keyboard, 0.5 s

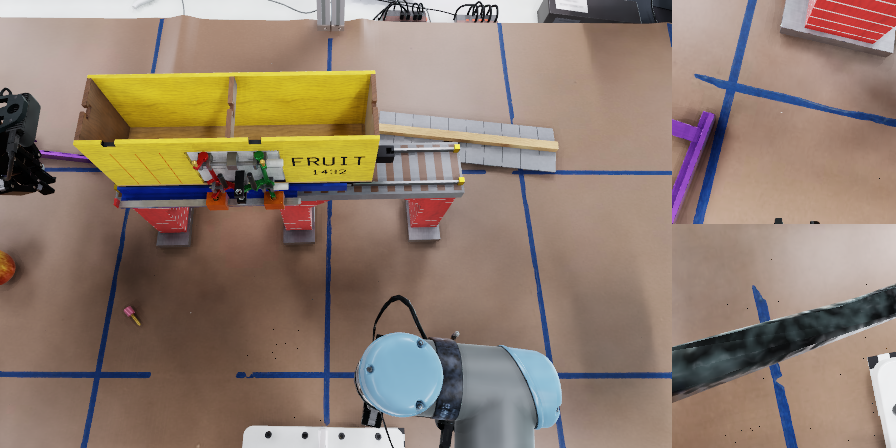R 66 741 5, 0 100 -1, -21 -1 -98, 2. L -519 714 338, 15 98 -11, 19 -13 -97, 21. Camera 806, 1 94 35, 100 -1 0

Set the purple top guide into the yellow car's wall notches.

R> x1 L> a32 r6 w42 i7 e10 j5 x1
